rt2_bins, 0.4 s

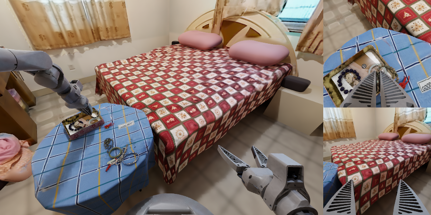R 338 -250 180, 93 2 -36, 0 -100 -4, 119. L 652 480 97, 39 3 -92, 9 -100 1, 7. Base. Camera 46 26 613, 79 1 -62, 1 -100 -1

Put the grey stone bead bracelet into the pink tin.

0 128 128 128 128 128 128 3 148 154 105 128 120 118 250 128 128 128
